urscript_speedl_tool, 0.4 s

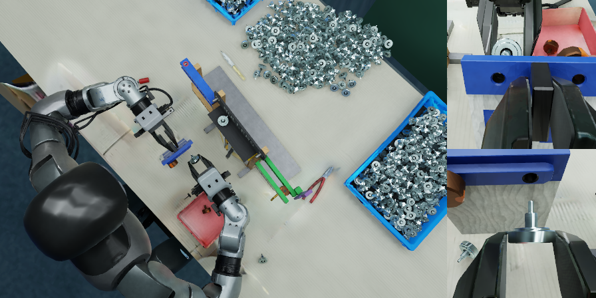R -69 899 115, -58 26 77, 80 2 60, 24. L -124 865 148, 58 37 -73, -78 1 -62, 10. Camera 1013, 0 99 16, 100 0 0

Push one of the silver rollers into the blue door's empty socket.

speedl(in_tool([0.005, -0.002, 0.001, 0.01, 0.01, 0.00]), a=5) # right
rq_move(255) # right
speedl(in_tool([0.000, 0.000, 0.000, 0.00, 0.00, 0.00]), a=5) # left
rq_move(255) # left
